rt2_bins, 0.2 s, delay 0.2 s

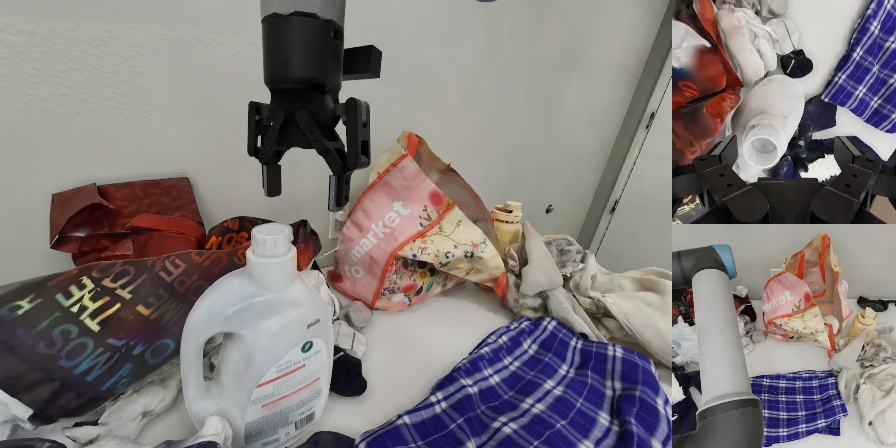R 613 292 339, 0 0 -100, -90 -44 -1, 85. Camera 358 403 404, 80 -50 -32, -51 -86 5

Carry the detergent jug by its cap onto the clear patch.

0 128 128 128 128 128 128 0
